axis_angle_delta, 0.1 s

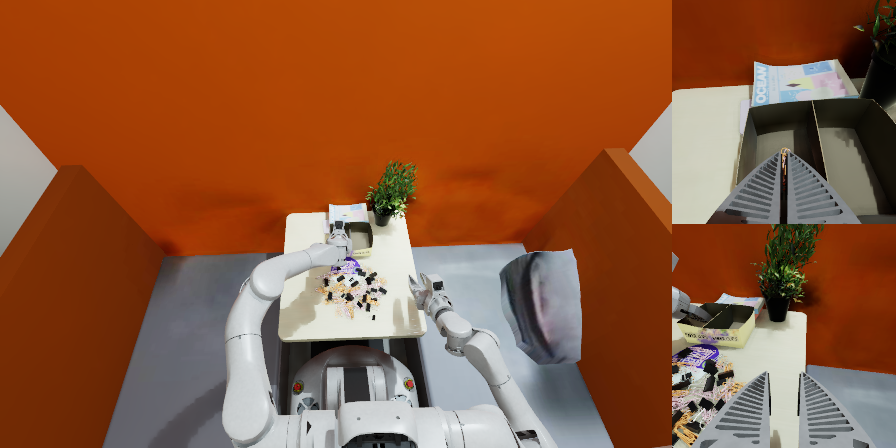R 534 -229 128, 84 11 -53, 14 -99 1, 35. L 767 41 49, 67 -5 -74, -7 -100 0, 4. Camera -81 60 1238, 62 0 -79, -2 -100 -1

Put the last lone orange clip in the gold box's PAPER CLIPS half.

right position: 0.0 0.0 0.0; rotation: -0.41 -0.90 0.18 0.1; gripper: 3.6
left position: 0.0 0.0 0.0; gripper: 1.6
